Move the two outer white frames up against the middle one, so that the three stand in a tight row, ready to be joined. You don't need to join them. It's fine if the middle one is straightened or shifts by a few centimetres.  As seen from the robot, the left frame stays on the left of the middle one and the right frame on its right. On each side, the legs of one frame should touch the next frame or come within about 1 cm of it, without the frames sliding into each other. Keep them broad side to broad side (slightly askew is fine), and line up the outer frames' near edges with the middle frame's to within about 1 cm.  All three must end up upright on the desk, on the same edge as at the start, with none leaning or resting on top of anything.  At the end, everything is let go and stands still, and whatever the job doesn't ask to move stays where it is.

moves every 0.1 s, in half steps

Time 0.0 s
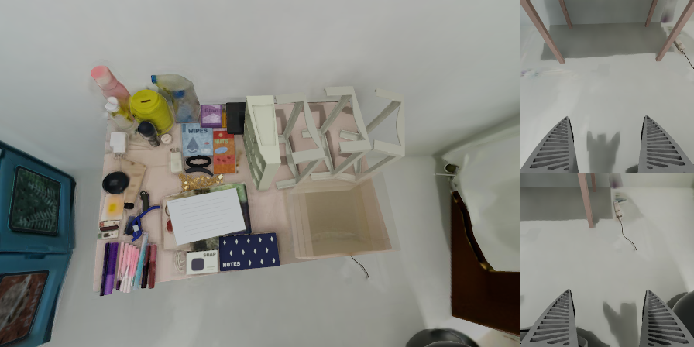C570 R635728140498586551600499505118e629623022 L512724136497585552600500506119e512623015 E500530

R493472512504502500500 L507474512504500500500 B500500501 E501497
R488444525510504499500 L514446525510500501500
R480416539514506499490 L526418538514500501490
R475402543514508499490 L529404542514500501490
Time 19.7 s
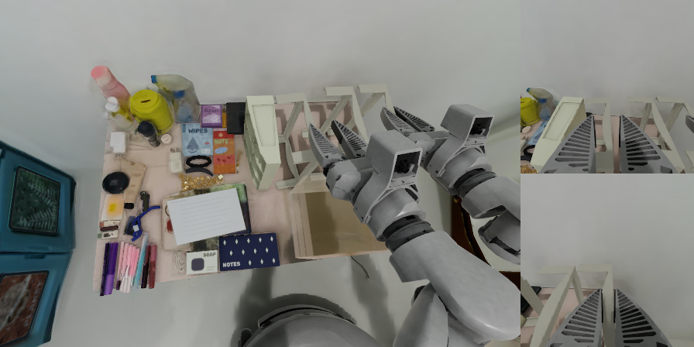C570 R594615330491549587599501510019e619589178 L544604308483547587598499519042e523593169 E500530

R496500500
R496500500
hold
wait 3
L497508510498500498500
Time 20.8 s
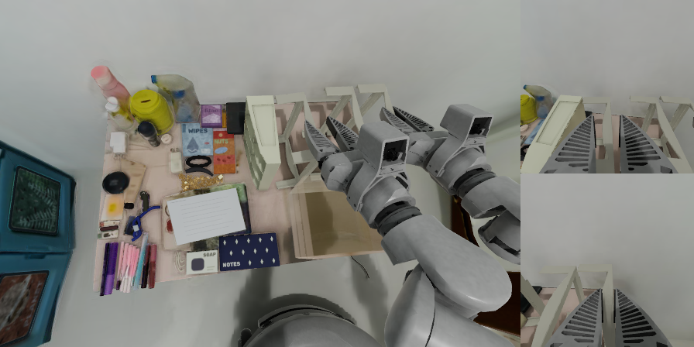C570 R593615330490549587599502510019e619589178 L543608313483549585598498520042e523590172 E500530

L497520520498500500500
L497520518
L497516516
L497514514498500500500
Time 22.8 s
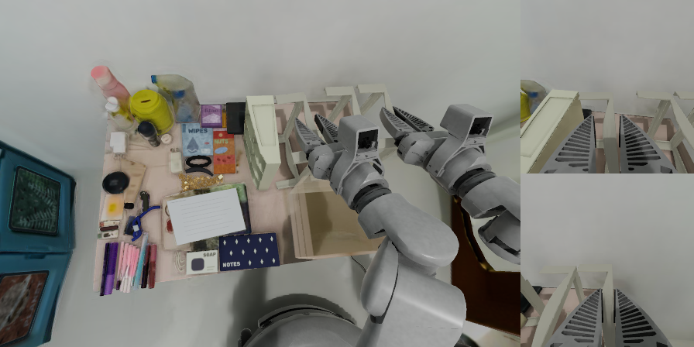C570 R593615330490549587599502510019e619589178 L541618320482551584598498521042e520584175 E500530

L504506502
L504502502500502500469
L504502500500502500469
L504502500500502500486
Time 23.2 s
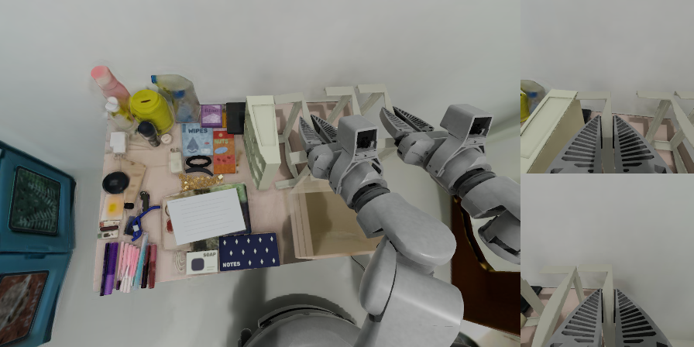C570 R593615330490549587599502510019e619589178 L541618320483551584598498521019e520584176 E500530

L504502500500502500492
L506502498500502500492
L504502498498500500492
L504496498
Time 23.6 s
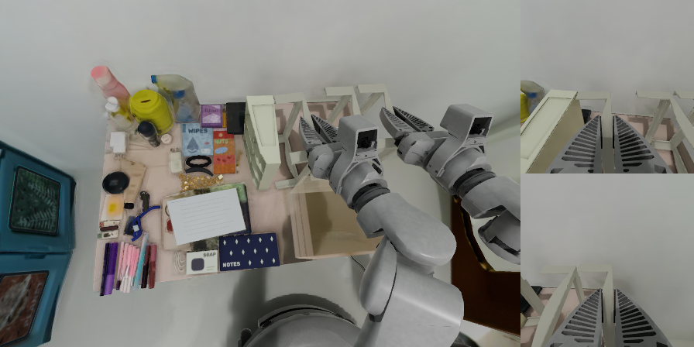C570 R593615330490549587599502510019e619589178 L541618320483551584598499521019e520584176 E500530

L502490500
L502490500
L502496500
Le490500501
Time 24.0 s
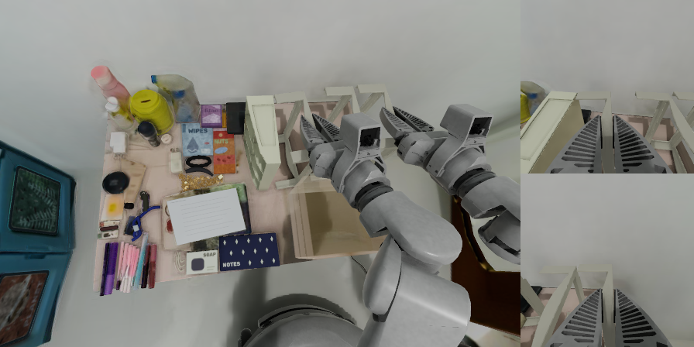C570 R593615330490549587599502510019e619589178 L542617320483552584598499521019e520583176 E500530

hold
L494496502
L496498502
hold
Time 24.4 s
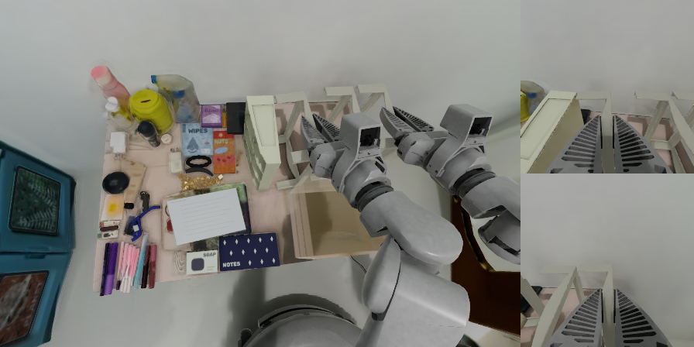C570 R593615330490549587599502510019e619589178 L541617320483552584598499521019e519582176 E500530

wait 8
L510500503500504500490
L518500507
L519500509500506500490
L521498509502506500490
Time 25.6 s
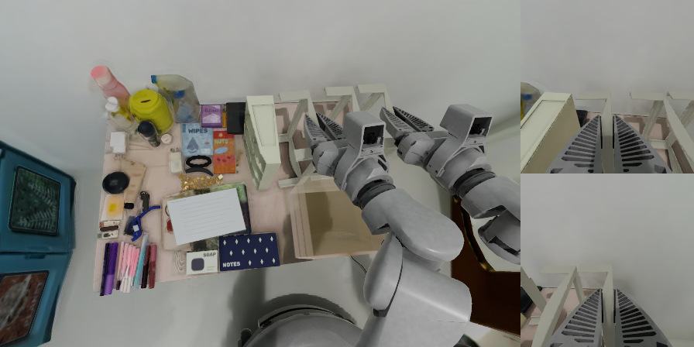C570 R593615330490549587599502510019e619589178 L544617322485551585598499518019e519581177 E500530

L517498509502506500490
R500502500 L514500507
L510498507500504502490
L512498507
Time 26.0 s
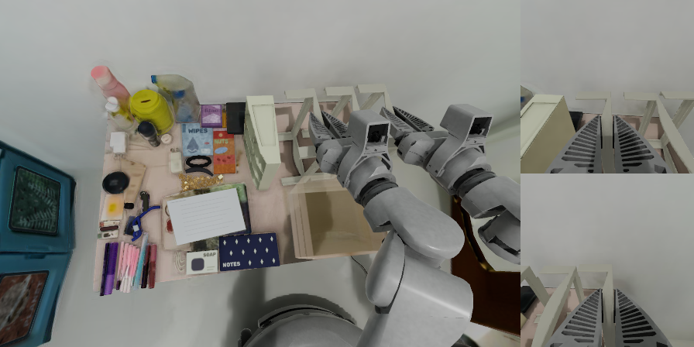C570 R593615330490549587599502510019e619589178 L547617323488551585599499515019e519580178 E500530

L510498507
L510498505500502500490
L510496505e494488506
L508498504500504502490e492488505
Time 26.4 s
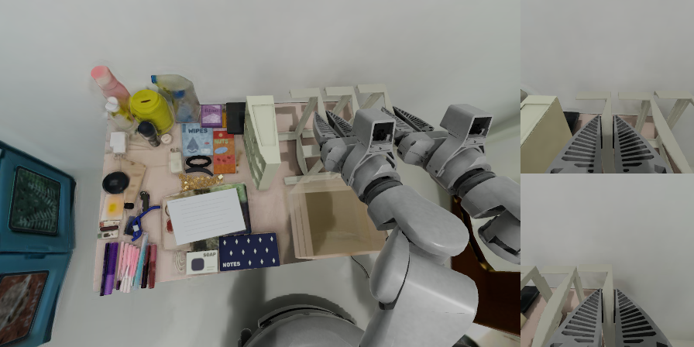C570 R593615330490549587599502510019e619589178 L549617324489551585599499513019e520578179 E500530

L500498506
L504498504
R502502500 L506498502
R502502500 L508496502502502500490
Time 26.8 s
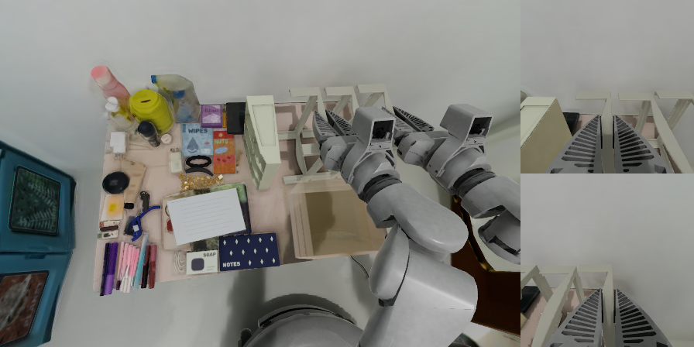C570 R593615330490549587599502511019e619589178 L549617324490552585599499513019e519576179 E500530

R500502500 L508498504
L506498504
L504500502500502502490
R498500500 L506496502e494492504
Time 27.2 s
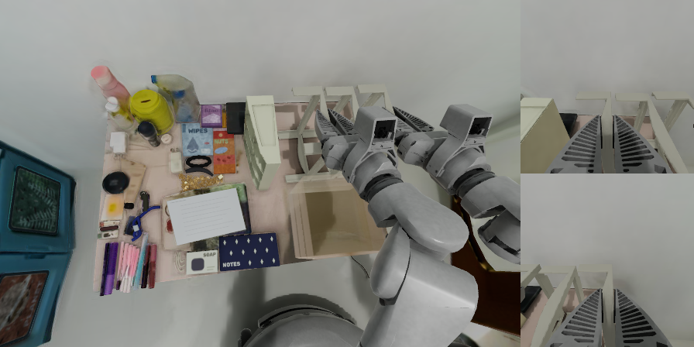C570 R594616330490549587599502510019e619589178 L551617325491551585599499511019e519576180 E500530

R496500500 L504498502
R494500500 L500500502
R494500500
R496500500 L506500500
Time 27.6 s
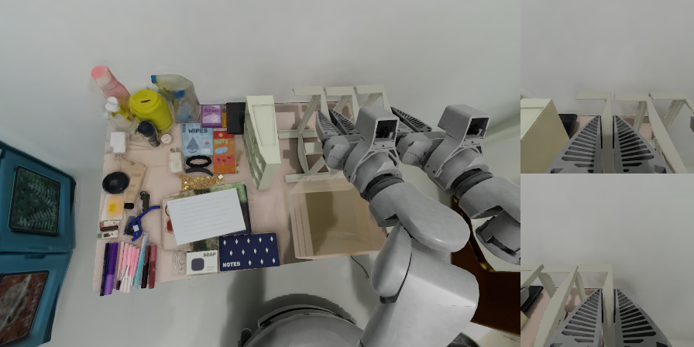C570 R592616330490549587599502511019e619589178 L551617325490551585599500512019e519575180 E500530

R496500502 L508500501
L506498500
L504498500
R502494502
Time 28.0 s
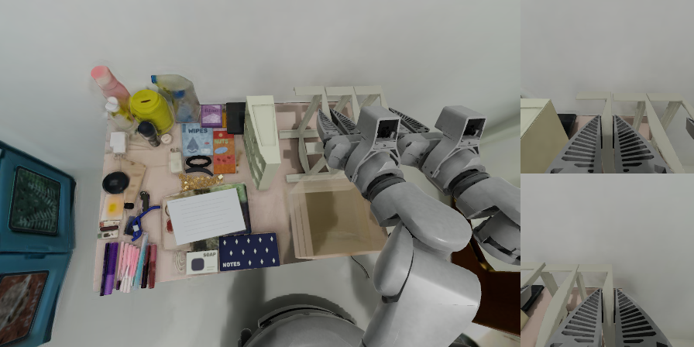C570 R592617330490549586599502511019e618589178 L552617325490551585599500511019e520574180 E500530

R502494502
R502496500
hold
hold
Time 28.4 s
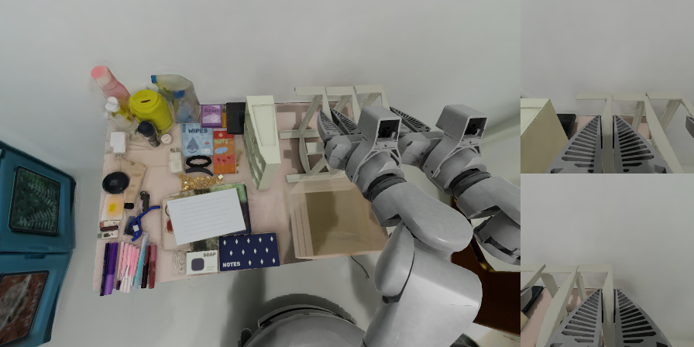C570 R592616330490549587599502511019e618589178 L552617325491551585599499511019e520574180 E500530

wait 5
R502504500 L500504500
R504506498498502500490 L498506500
R502506498 L500508500
R500506500 L500508498
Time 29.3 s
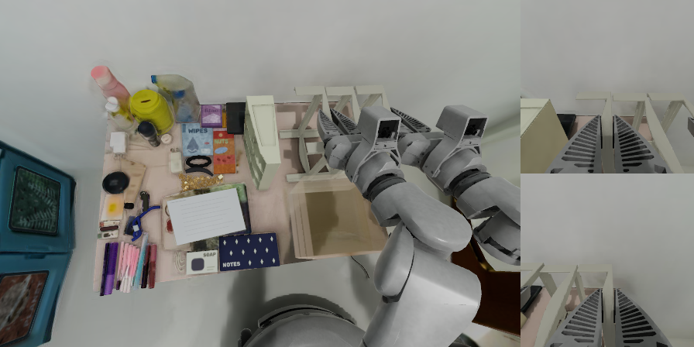C570 R592616330491549586600501510019e618589178 L552617325490551585599500512019e520574180 E500530

R500502500500500500519 L500508498498500500520
R500500500500500500519 L500504500500500500520
R498500500500500500516 L500502500500500500515
hold
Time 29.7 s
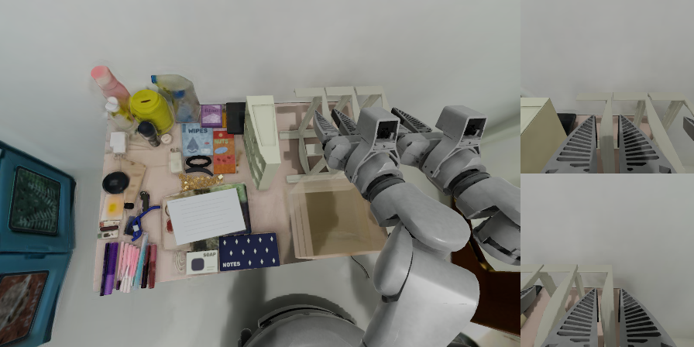C570 R592617330491549586600501510036e618589178 L552618325490551585599500512037e520574180 E500530

hold
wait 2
R501480490 L503480488
R503456478502500500500 L503458476
R501438448504500502500 L505444448502500498500
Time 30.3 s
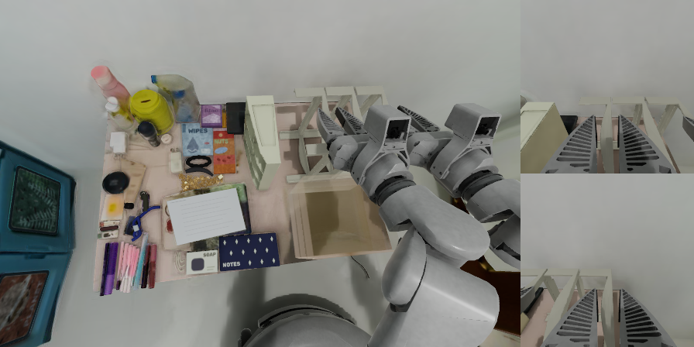C570 R593610327492548587600501509036e618590177 L552611322490550586599500512037e519577179 E500530

R505438422504500502500 L509442424504500498500
R502466440 L510470440
R496492468 L506496466
R497500484 L503504482
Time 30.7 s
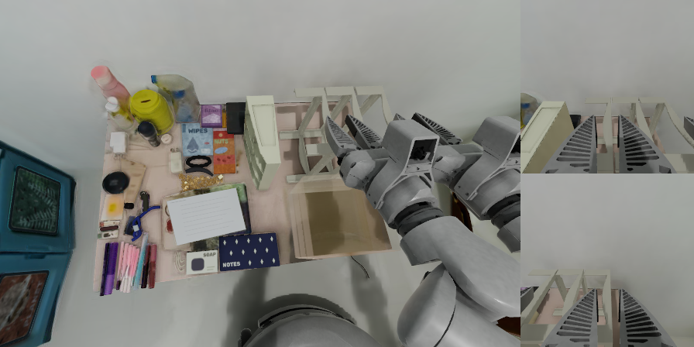C570 R594604317492547588600501509036e619595173 L553605312490548587599500512037e518586175 E500530

R497496486 L503500486
R497498486e514510495 L505500488
R497498488e518510497 L505500488e515516489
R502498492 L505502490e517518489
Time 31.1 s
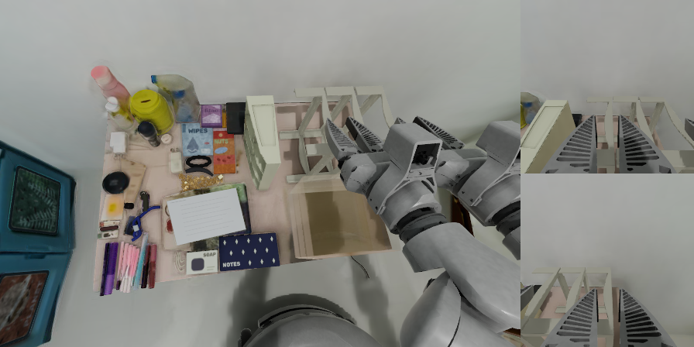C570 R594603315491547588600502509036e620596173 L553604310490549587599500512037e519588173 E500530

R500496494 L509504491
R497498492502498500500 L506502492
R497500492 L501500492
R497500492 L498500494
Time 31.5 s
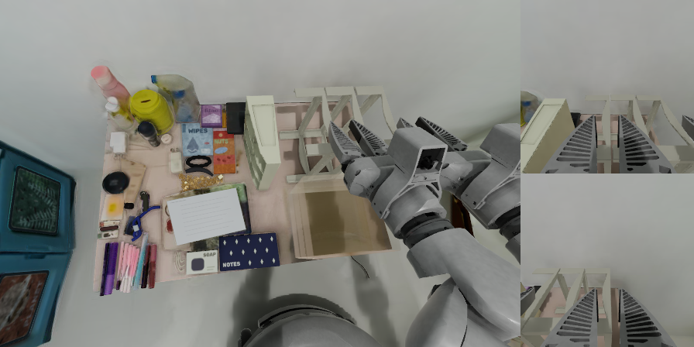C570 R595602314491546588600501509036e621597172 L554604309490549587599499511037e521589172 E500530

R495500492 L498500494
R497500492e518504501 L498500494
R497500492e522504501 L498500494e509512491
R504494496 L498500494e509512491
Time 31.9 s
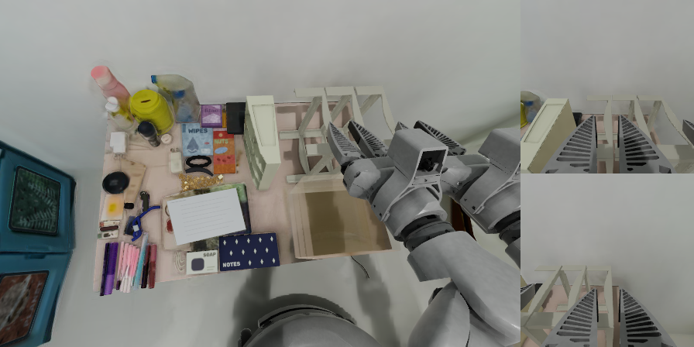C570 R594603312491547588600501509036e623598172 L554603308490549587599500512037e522590172 E500530

R500490498 L504502492500502500500
R496492496 L502500494
R496496494 L498502494
R497498492e518504499 L498500494
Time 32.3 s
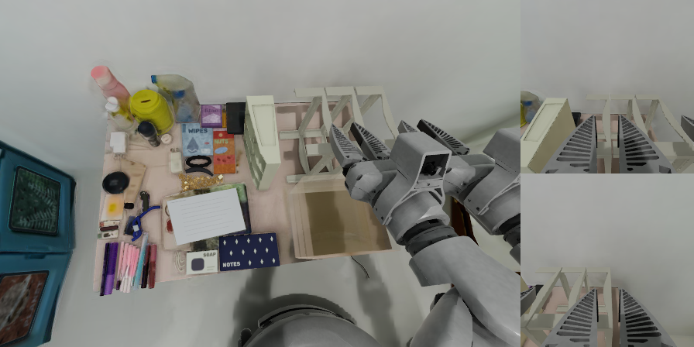C570 R594602312491547588600501509036e624598172 L554603307491548587599499511037e522591171 E500530

R499500492e520504499 L498500494
R504496500
R500492502
R496494500
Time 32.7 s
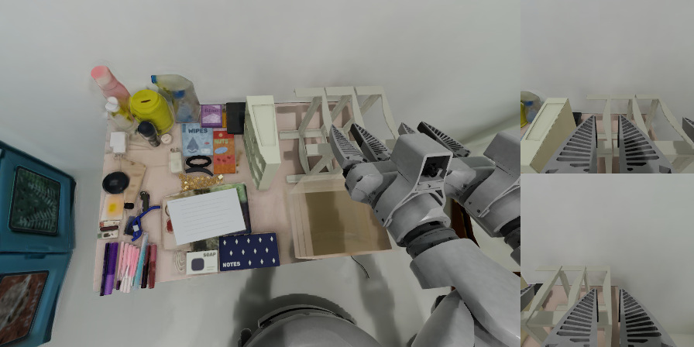C570 R595602311491547588600501509036e626598172 L554603306490548587599500511037e522591171 E500530

R496496500
R496496500
R496498500
hold
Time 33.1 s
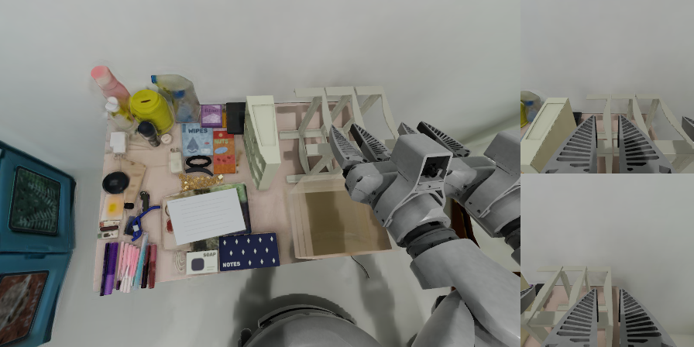C570 R594602311491547588600501510036e626598172 L554603306490548587599500511037e522591171 E500530

hold
hold
hold
hold
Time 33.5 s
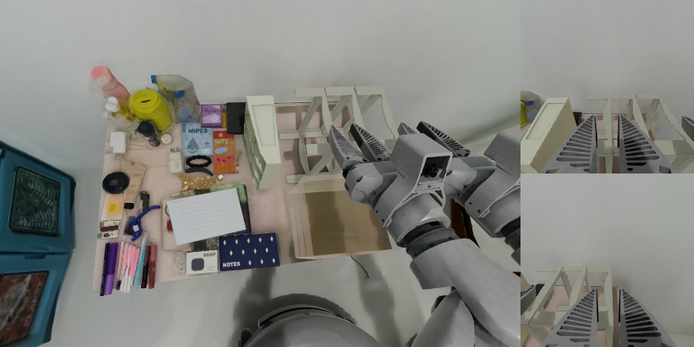C570 R594602311491547588600501510036e626598172 L554603306490549587599500511037e522591171 E500530

hold
hold
hold
hold
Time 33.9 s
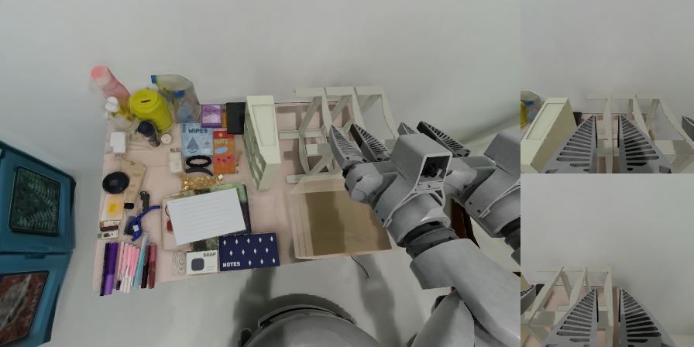C570 R594602311491547588600501510036e626598172 L554603306490549587599500511037e522591171 E500530

hold
hold
hold
hold
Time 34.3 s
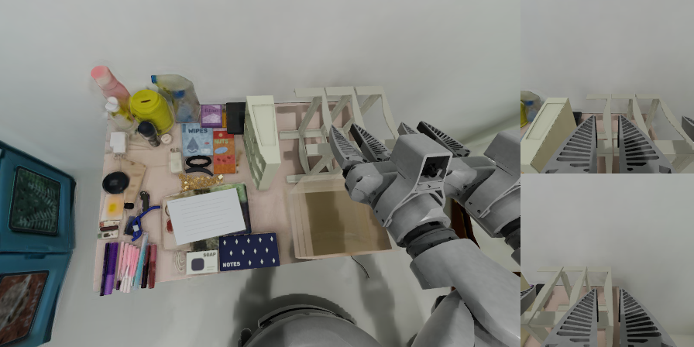C570 R594602311491547588600501510036e626598172 L554603306490549587599500511037e522591171 E500530

done
